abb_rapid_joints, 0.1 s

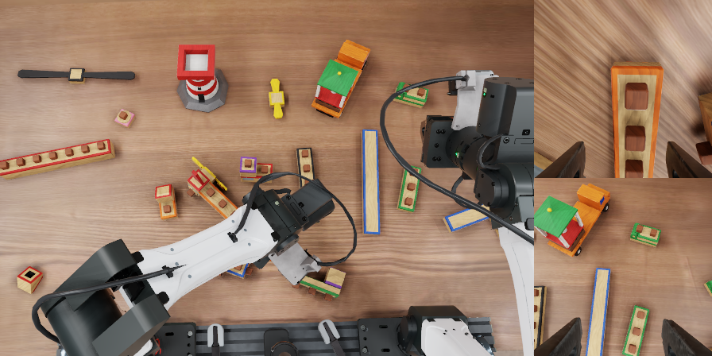R joints 0 65 70 -55 0 0, 305 -254 264, 64 -1 -77, -2 -100 0, 48. L joints -57 98 60 -51 -10 79, 188 20 54, 15 7 -99, -70 71 -6, 49. Camera 27 25 885, 31 -2 -95, -3 -100 1
T_ROB_R: MoveAbsJ [-0.1,65.1,69.8,-54.6,0.1,0.1], vmax, fine, tool0;
T_ROB_R: g_MoveTo 48.3;
T_ROB_L: MoveAbsJ [-56.5,97.6,60.3,-50.7,-9.6,79.1], vmax, fine, tool0;
T_ROB_L: g_MoveTo 48.7;

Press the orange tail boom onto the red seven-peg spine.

T_ROB_R: g_MoveTo 49.2;
T_ROB_L: MoveAbsJ [-55.4,100.6,58.7,-48.3,-9.8,79.6], vmax, fine, tool0;
T_ROB_L: g_MoveTo 49.5;
